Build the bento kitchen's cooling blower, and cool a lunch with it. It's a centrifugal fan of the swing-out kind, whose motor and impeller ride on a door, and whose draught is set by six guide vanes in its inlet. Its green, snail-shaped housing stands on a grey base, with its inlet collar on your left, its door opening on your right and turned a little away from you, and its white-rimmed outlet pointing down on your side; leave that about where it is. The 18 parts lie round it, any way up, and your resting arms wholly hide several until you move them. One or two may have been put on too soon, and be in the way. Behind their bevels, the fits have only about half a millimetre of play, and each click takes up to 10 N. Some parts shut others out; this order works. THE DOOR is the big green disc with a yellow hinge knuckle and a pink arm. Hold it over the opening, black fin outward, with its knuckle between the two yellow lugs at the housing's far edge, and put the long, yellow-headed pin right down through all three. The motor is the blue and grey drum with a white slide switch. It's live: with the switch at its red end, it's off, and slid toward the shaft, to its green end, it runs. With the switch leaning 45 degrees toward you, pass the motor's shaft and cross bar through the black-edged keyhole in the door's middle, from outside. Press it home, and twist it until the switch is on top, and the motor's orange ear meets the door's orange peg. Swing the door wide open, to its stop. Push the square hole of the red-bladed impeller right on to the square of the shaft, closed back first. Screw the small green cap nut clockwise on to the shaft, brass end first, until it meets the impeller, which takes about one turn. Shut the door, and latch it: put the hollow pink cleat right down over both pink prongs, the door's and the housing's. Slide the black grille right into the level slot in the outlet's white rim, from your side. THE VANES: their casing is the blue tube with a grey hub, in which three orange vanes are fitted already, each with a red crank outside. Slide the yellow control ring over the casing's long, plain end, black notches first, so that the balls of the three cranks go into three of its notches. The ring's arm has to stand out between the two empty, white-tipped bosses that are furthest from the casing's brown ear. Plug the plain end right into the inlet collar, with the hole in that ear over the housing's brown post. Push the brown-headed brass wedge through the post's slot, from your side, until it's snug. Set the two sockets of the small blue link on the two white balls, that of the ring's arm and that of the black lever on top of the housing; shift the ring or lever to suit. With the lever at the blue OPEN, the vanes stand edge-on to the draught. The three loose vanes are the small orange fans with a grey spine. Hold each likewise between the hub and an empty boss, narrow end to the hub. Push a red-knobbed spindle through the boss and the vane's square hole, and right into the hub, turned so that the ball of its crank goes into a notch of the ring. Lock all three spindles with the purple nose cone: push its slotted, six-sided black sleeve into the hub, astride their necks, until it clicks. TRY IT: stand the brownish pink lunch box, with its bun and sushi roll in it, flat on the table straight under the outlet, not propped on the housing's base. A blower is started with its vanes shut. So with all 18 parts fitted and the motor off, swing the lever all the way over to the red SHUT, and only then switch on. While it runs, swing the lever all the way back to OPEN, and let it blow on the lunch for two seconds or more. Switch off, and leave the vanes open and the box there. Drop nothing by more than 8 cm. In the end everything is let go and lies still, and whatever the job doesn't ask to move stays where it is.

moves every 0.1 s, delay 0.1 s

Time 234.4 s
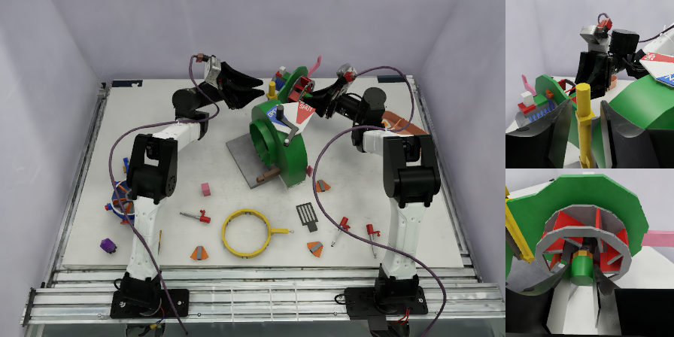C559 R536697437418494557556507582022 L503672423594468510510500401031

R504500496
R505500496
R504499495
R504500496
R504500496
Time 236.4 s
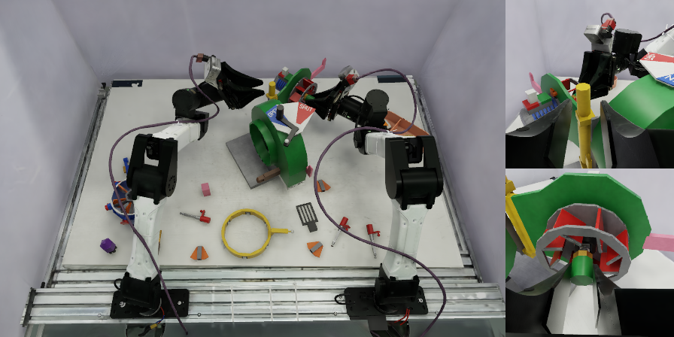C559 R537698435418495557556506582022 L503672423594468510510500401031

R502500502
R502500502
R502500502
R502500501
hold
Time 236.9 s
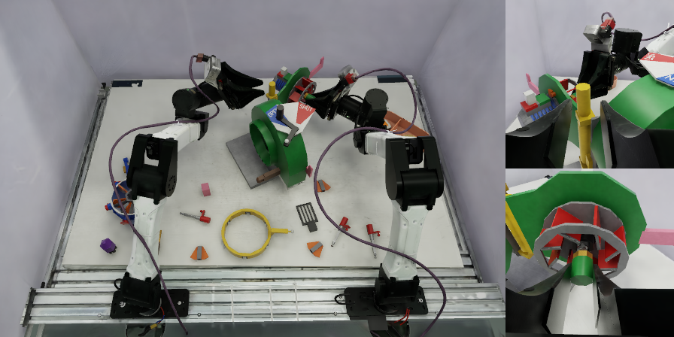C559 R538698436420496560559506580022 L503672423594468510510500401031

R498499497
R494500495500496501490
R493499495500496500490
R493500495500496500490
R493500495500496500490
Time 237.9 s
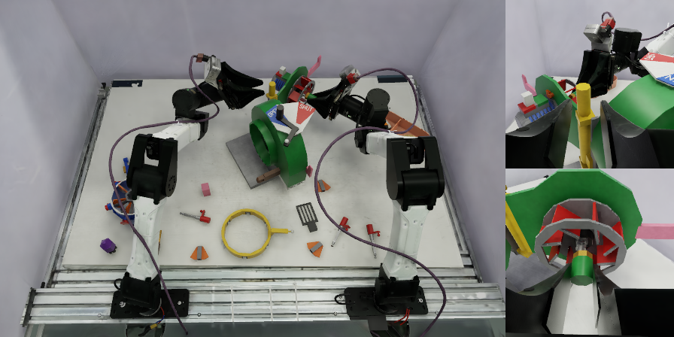C559 R539697435419496559559506581022 L503672423594468510510500401031

hold
hold
hold
hold
R500502501
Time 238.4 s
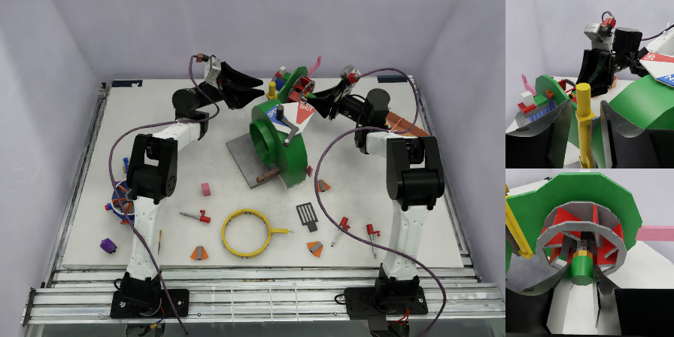C559 R539697435419495559559506581022 L503672423594468510510500401031

R498503501499500499490
R495503502
R494503503
R493502504
R495502506
R496501507
R496501507
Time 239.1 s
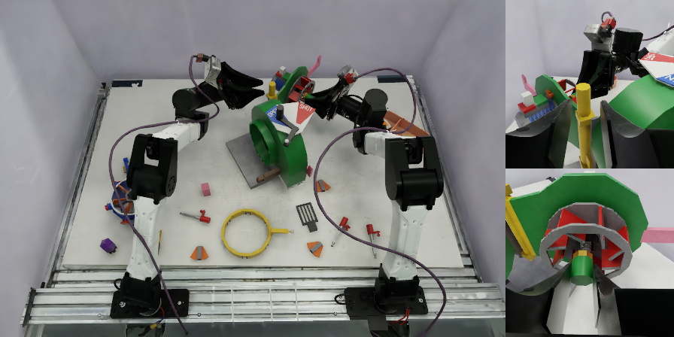C559 R537697435419495558558506581022 L503672423594468510510500401031

R496501507
R497501506
R497500506
R498500506
R498500506
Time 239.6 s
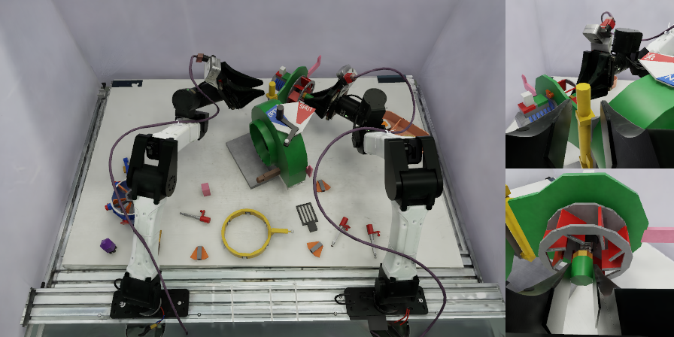C559 R536697435419496559559507581022 L503672423594468510510500401031

R498501505
R499501504
R500500503
hold
hold
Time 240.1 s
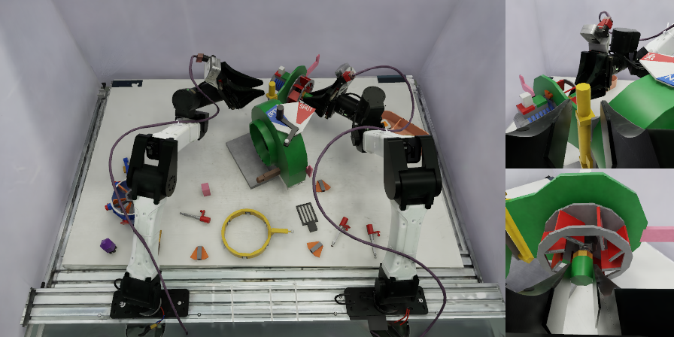C559 R536697437419496559558507581022 L503672423594468510510500401031

hold
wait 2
R500500501499500501490
hold
R501499502
R500499502
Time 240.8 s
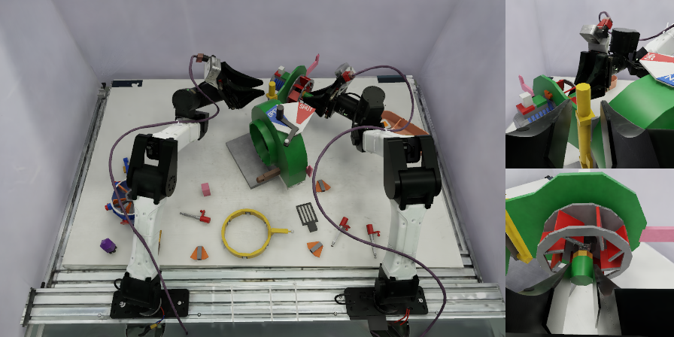C559 R536697437419496559558506581022 L503672423594468510510500401031

R499499502
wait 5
R505500496499500500490
R508501493
R508502491500500499490
R510502489499500498490
R512502488499501497490
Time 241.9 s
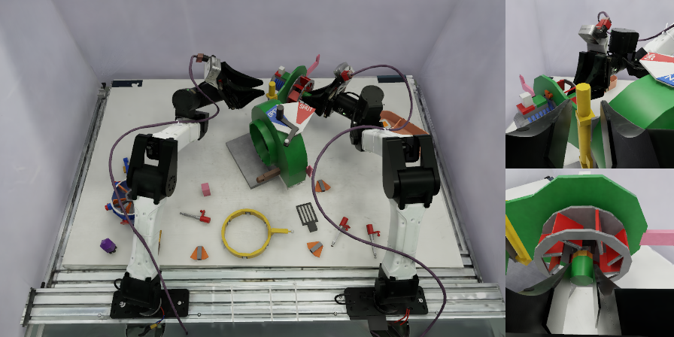C559 R535698437419496558558506581022 L503672423594468510510500401031

R513501487499501497490
R510501490499501497490
R506500494
R504500496
R504500495
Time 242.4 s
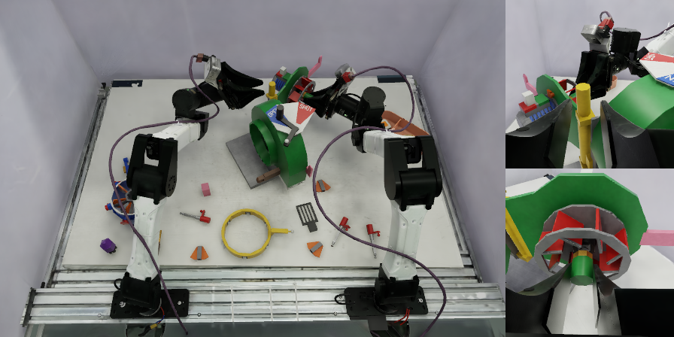C559 R536698436419497559559505581022 L503672423594468510510500401031

R504500495
R504499495
R504500495
R504500495
R504500496
R504500496
R503500497
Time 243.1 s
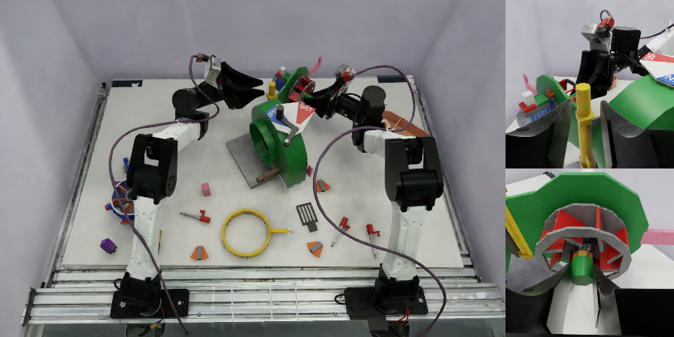C559 R536697436419499559559505581022 L503672423594468510510500401031

R503500498
hold
hold
R499498500
R499498500
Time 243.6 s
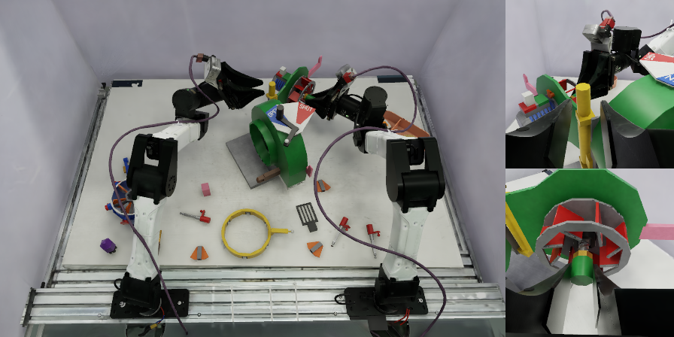C559 R537698435420499560560505580022 L503672423594468510510500401031

R499498500
R499498500
R499498500
R499498500
R499498500
R499498500
R499498500
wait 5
R498500501499499501490
R496500503
R495500505499498501490
R494500507
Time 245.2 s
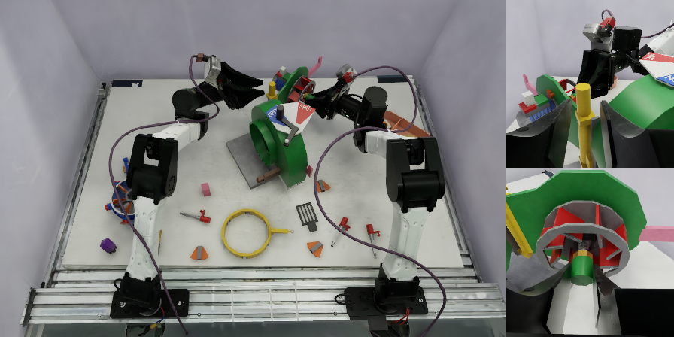C559 R537697435420499560560505580022 L503672423594468510510500401031

R493500507
R493503507
R492503508
R492503509
R493503508
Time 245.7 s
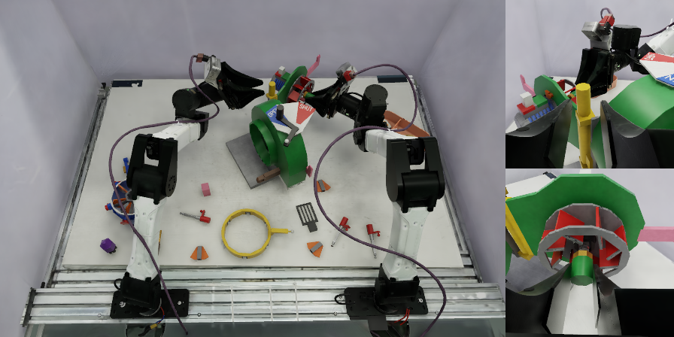C559 R537697436419499559559505581022 L503672423594468510510500401031

R493503507
R494503506
R494503506
R494503506
R494503505
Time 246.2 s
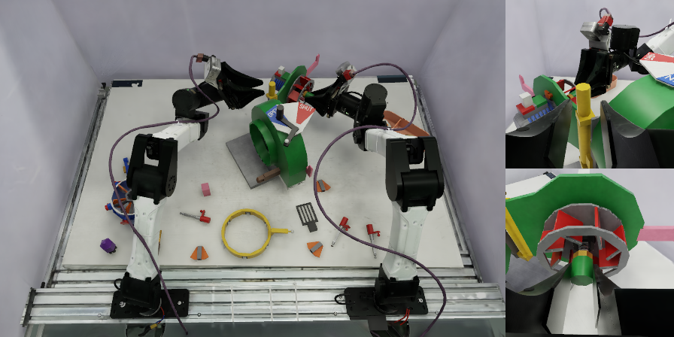C559 R537697437419499559559505581022 L503672423594468510510500401031

R495502504
R495502504
R495502504
R497502502
R499502500
R501501498
R500502498
R499502498
R498503499
R498503499
R497503500
R496502500
R496502500
R496502500
R496502500
R496503500
R496502500
R496502500
R497502500
R497502501
R498502499
R499502498
R500502498
R501502497
R501502497
R501502497
R501502497
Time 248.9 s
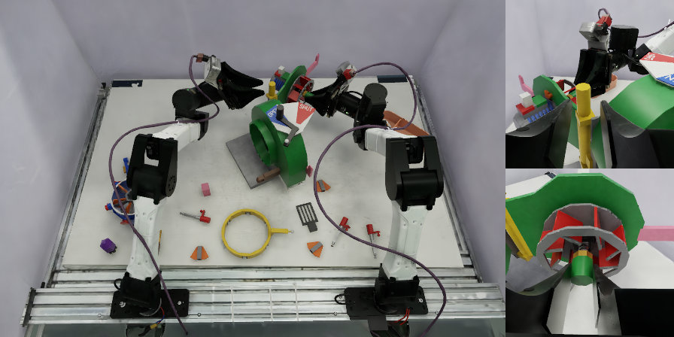C559 R537697437419499558558506581022 L503672423594468510510500401031

R501502497
R501502497
R500502498
R501502498
R501502498
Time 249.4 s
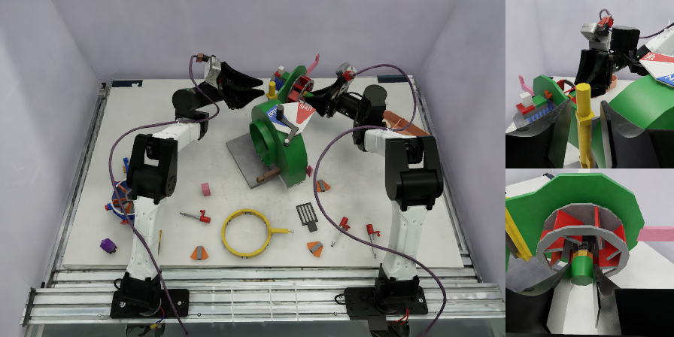C559 R537697436419498559559505581022 L503672423594468510510500401031

R502501499
R504500500
R503500499
R502500499
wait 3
R500500500
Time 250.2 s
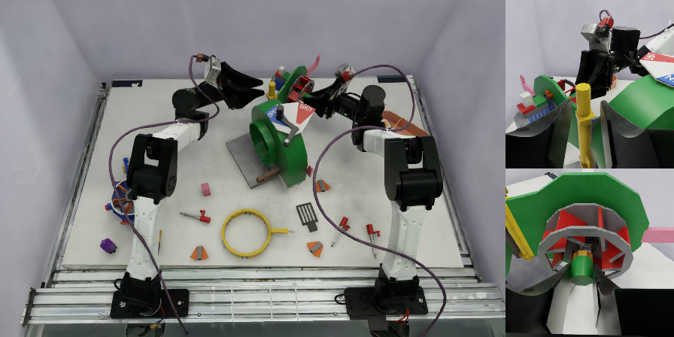C559 R536697436419498558558505581022 L503672423594468510510500401031

R499500501
R498500502
R498500503
R496500503
R495500504
R494500504
R495500505
R496500505
R496500505
R496500505
R496500505
R496500505
R496500505
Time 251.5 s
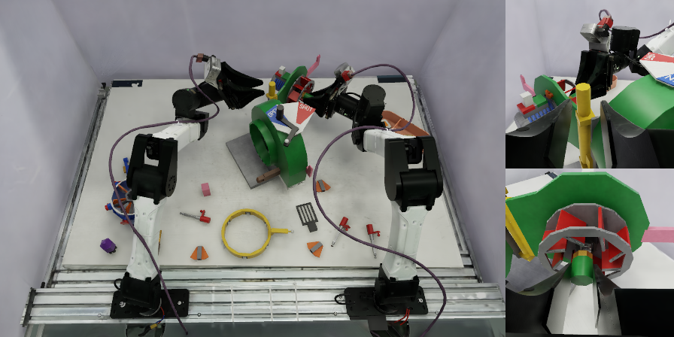C559 R536697436419499558558506581022 L503672423594468510510500401031

R496500504
R496500504
R497500503
R497500503
R497500502
